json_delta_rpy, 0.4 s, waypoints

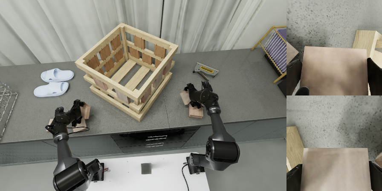R 361 -292 88, 57 15 -81, -73 -36 -58, 77. L 317 353 90, 69 -7 -72, 68 -29 67, 77. Camera -88 1 882, 51 -2 -86, -7 -100 -2

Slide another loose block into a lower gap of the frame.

{"right": {"position": {"x": 57.4, "y": 52.4, "z": 8.7}, "rotation": {"roll": 37.9, "pitch": 17.3, "yaw": -15.3}, "grip": 0.60}, "left": {"position": {"x": 44.4, "y": -39.6, "z": 7.7}, "rotation": {"roll": -42.2, "pitch": 13.4, "yaw": 16.9}, "grip": 0.60}}
